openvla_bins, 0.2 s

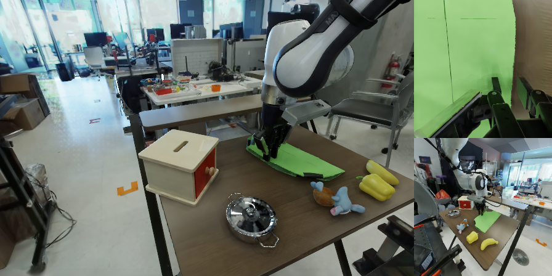R 190 52 604, 3 88 47, -84 28 -47, 27. Camera 357, -3 -89 -46

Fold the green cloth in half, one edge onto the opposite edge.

128 128 128 128 128 128 77
